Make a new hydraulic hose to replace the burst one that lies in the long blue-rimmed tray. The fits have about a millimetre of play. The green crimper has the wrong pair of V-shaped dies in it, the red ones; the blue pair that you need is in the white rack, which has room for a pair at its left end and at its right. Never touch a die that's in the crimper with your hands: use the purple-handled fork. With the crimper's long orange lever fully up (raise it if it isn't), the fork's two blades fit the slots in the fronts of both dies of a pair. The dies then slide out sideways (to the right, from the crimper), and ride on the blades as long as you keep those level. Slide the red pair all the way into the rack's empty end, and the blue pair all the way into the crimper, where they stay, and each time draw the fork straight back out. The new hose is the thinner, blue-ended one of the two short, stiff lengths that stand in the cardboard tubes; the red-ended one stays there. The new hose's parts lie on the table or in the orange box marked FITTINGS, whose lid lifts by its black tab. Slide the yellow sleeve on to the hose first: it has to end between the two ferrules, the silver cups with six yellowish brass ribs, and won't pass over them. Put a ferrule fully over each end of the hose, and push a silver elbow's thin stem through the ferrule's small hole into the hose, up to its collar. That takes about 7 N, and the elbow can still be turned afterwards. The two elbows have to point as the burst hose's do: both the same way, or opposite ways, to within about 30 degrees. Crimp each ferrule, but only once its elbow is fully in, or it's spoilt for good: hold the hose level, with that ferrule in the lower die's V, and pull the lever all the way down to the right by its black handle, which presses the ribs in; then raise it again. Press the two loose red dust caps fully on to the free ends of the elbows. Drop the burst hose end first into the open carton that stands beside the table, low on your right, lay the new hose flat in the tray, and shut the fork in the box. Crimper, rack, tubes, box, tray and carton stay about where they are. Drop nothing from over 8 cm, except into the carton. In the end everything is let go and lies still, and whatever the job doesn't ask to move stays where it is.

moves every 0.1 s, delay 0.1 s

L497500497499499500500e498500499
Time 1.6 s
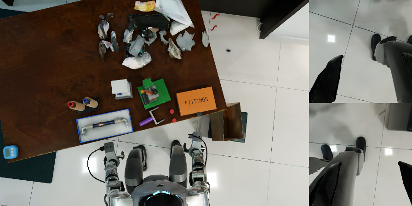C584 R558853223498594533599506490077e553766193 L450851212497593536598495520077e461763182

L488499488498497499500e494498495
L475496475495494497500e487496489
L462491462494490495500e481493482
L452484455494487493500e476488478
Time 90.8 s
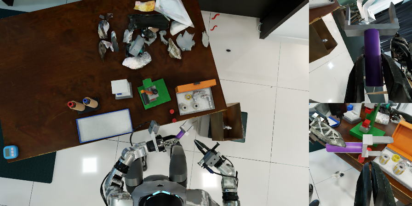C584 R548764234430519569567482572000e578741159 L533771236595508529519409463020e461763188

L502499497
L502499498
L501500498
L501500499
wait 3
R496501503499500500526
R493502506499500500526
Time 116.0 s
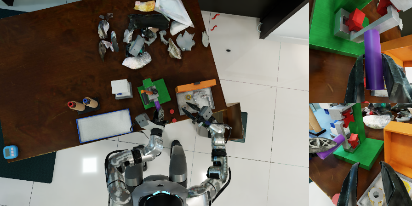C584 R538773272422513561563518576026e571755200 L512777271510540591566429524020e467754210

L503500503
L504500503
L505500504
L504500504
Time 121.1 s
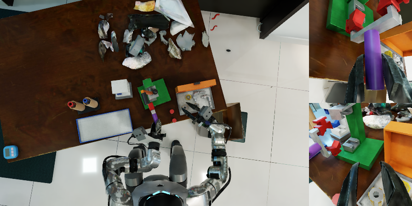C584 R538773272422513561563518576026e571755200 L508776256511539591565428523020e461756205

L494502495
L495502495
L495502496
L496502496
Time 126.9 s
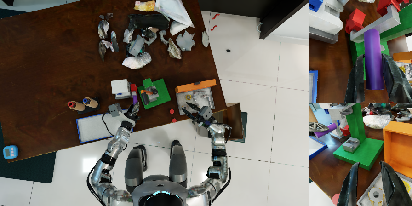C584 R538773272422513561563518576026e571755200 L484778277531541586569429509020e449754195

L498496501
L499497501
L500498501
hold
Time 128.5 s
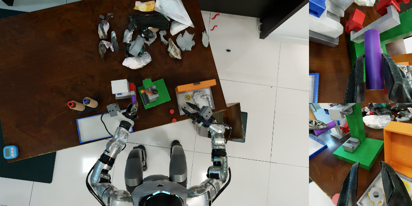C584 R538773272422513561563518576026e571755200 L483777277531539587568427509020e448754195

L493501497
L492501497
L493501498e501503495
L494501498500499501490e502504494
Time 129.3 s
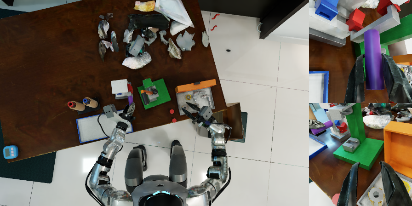C584 R538773272422513561563518576026e571755200 L479777276530540587568427509020e447754193

L493500498
L494500499
L494500499
L494500499
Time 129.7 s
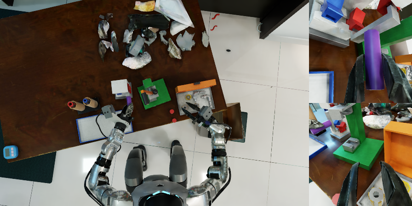C584 R538773272422513561563518576026e571755200 L477777276530540587569428509020e446754192

L494500499
L493500499e502503496
L493500500e502503496
L493500500
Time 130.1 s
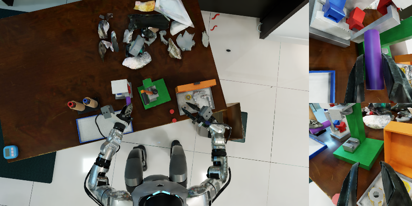C584 R538773272422513561563518576026e571755200 L476777275531540587568427509020e446754192

L493500500
L493500499
L493500500
L493500500
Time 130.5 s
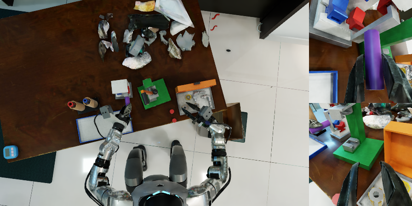C584 R538773272422513561563518576026e571755200 L475777275531540586568427509020e446754191

L493500500
L493500500
L495500499
L496500500
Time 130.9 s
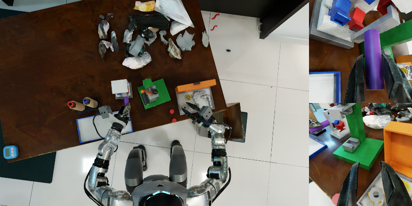C584 R538773272422513561563518576026e571755200 L474777275530540587569428509020e446754191

L497500500
L497500500
L497500500
L497500500
L497500500
L497500500
L497500500
L497500500
L498500500
L498500500
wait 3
L499500498
L500501497500500501490
L501501493
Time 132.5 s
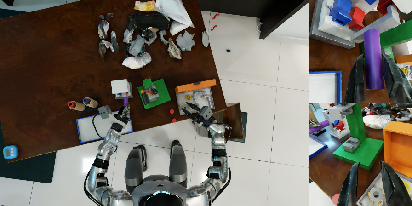C584 R538773272422513561563518576026e571755200 L474777275531540587569428509020e446754190

L502501490500501502490
L503501486
L503501486
L503501487
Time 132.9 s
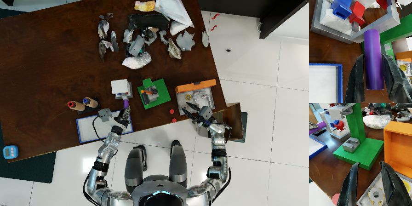C584 R538773272422513561563518576026e571755200 L474777271531540587569428509020e445754187

L503501488
L500501490
L498501491
L497502492
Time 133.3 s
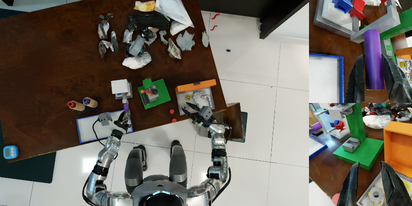C584 R538773272422513561563518576026e571755200 L473777268530539587569429509020e444753183

L498503492
L500503493
L499503495
L498503496
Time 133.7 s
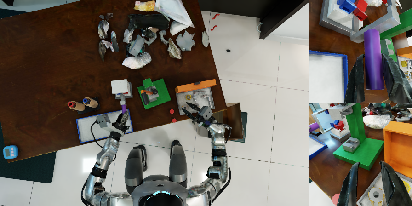C584 R538773272422513561563518576026e571755200 L472776266529539587570429508020e443753182

L497504497
L497506496e502503497
L498506496e503503497
L498506496
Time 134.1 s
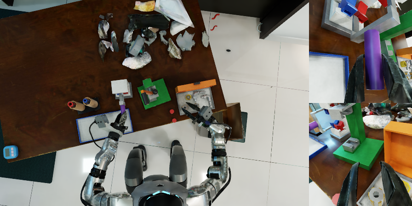C584 R538773272422513561563518576026e571755200 L470776266530538588569428508020e443752181

L498506497
L498506497
L498506497
L498506496
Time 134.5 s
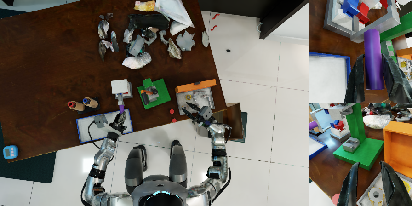C584 R538773272422513561563518576026e571755200 L469776266530538588569428507020e443752181

L498506496
L498507496
L498506497
L498506497
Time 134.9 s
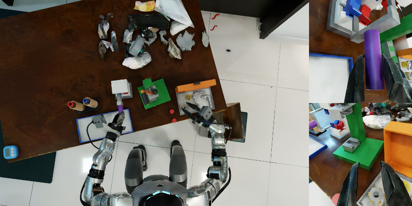C584 R538773272422513561563518576026e571755200 L468776266530538588570429507020e442752180

L498506496
L499506496
L500506497
L501506497
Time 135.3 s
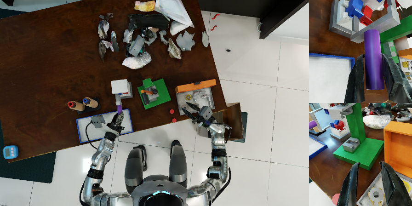C584 R538773272422513561563518576026e571755200 L467776266530538588570429507020e442752180

L502506497
L502505497
L502505497
L502505497
L502505497
L502505497
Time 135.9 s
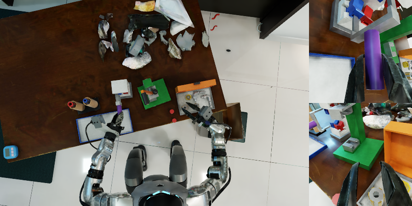C584 R538773272422513561563518576026e571755200 L467776266530538587570429507020e442752180

L502505497
L501504498
L501503499
L501503499
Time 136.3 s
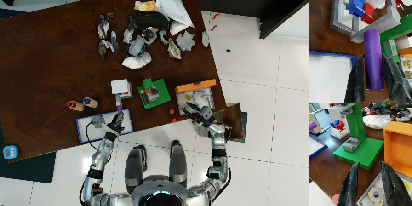C584 R538773272422513561563518576026e571755200 L467777265530539587570429508020e442752180

L501502499
L501502499
L501502499
L502502499
L501502499
L501502499
L501502499
L501502499
L502502501
L502502503
L502501507
L501500510
L501500507
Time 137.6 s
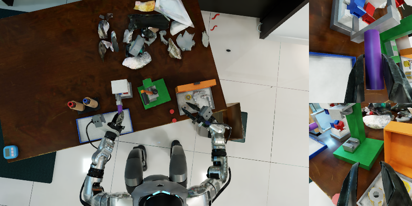C584 R538773272422513561563518576026e571755200 L467777267530540587570429508020e442752182

L500501506
L500500507
L500499509
L500500508
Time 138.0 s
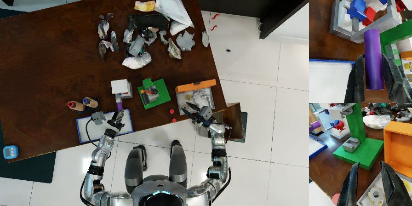C584 R538773272422513561563518576026e571755200 L467777269530540587570429508020e443752184

L501500507
L501500506
L501500506
L501500505
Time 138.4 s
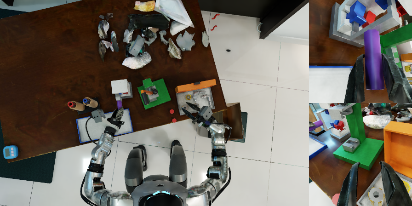C584 R538773272422513561563518576026e571755200 L466777271530540587570429508020e443752186

L501500505
L501499504e505504504
L501500504e505504503
L500499504
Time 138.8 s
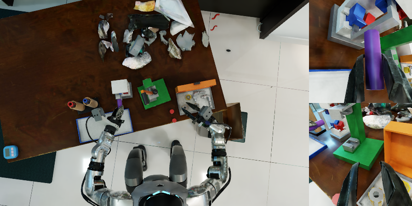C584 R538773272422513561563518576026e571755200 L467777273530539587569428509020e444752188

L500500504
L500500504
L501500504
L501500504
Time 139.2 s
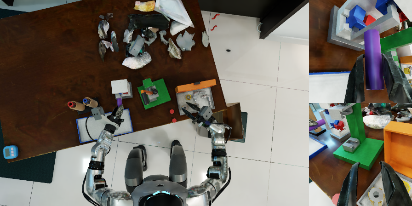C584 R538773272422513561563518576026e571755200 L466777274530540587569428509020e444753189

L501499505
L500499505
L501500505
L501500504
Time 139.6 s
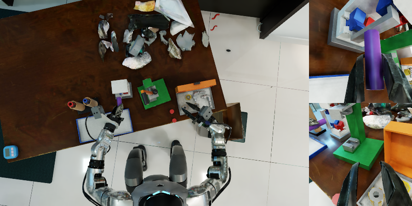C584 R538773272422513561563518576026e571755200 L466777275530540587569428509020e444753190

L501500503
L502500501
hold
hold
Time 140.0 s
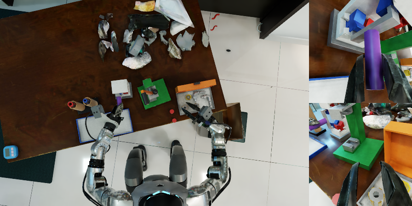C584 R538773272422513561563518576026e571755200 L466777276530540587569428509020e445753190

L501499501
hold
hold
hold
L502499501
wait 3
L500500500
L499500498
L496500498
L493500497
